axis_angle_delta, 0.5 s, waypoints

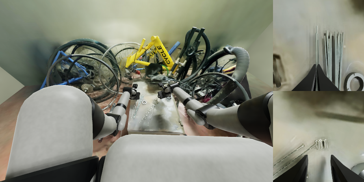R 616 -155 295, 41 20 -89, 40 -92 -2, 33. L 607 66 282, 46 -34 -82, -24 -94 25, 2. Base. Camera 66 64 935, 69 1 -72, 3 -100 0

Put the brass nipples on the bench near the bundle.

right position: 0.0 0.3 0.0; rotation: -0.04 -0.33 0.94 0.4; gripper: 3.4
left position: 0.0 0.0 0.0; rotation: 0.57 0.51 -0.64 0.3; gripper: 1.7
base: 0.0 0.0 0.0
